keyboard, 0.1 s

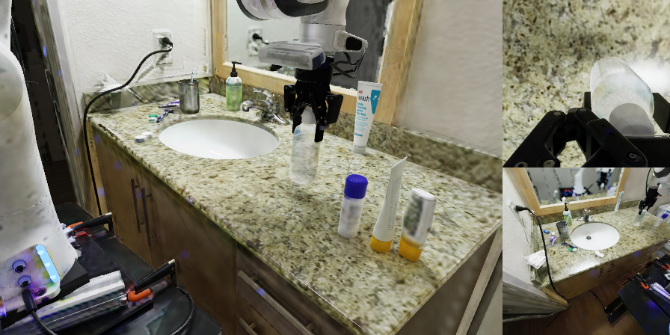R 127 256 707, -2 100 -4, -64 2 77, 60. Camera 377, 1 43 90, 100 -2 0

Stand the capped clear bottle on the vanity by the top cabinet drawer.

> f3 x39
